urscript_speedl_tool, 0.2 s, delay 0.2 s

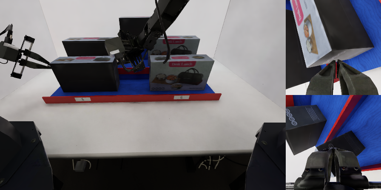R -99 190 475, -61 65 46, 37 74 -56, 0. L -373 193 454, 65 63 43, -34 75 -57, 0. Camera 317, -1 60 80, 100 1 0

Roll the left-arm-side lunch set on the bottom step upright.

speedl(in_tool([-0.069, 0.023, 0.032, -0.04, -0.16, -0.14]), a=5) # right
rq_move(255) # right
speedl(in_tool([0.025, 0.004, 0.060, -0.04, 0.14, 0.13]), a=5) # left
rq_move(255) # left
